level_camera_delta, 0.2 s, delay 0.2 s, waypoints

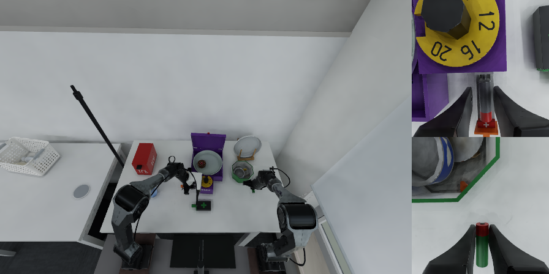R 285 882 410, 0 97 24, 100 1 -4, 14. L -58 884 415, 31 95 8, -5 10 -99, 23. Camera 934, 1 75 66, 100 -2 0

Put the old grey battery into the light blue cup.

R500500500501500499493 L500503499498500500501
